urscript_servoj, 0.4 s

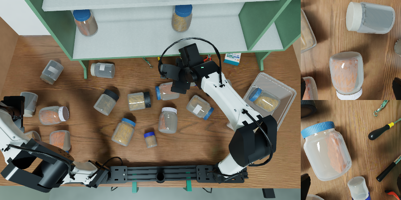R joints 23 103 85 -45 -8 -59, 399 -65 178, 37 30 -88, 93 -18 33, 92. L joints 53 97 84 -55 2 -39, 233 566 197, 26 28 -92, 96 2 28, 91. Camera 22 34 916, 35 1 -94, -1 -100 -2
servoj([0.3929, 1.8041, 1.4855, -0.7890, -0.1427, -1.0282]) # right
rq_move(2) # right
servoj([0.9321, 1.6952, 1.4662, -0.9624, 0.0391, -0.6871]) # left
rq_move(4) # left

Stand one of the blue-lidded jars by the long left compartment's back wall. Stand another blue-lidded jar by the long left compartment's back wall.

servoj([0.4541, 1.9157, 1.5708, -0.9451, -0.1030, -1.2146]) # right
rq_move(0) # right
servoj([1.1206, 1.9762, 1.7462, -1.2404, 0.0876, -0.6231]) # left
rq_move(0) # left
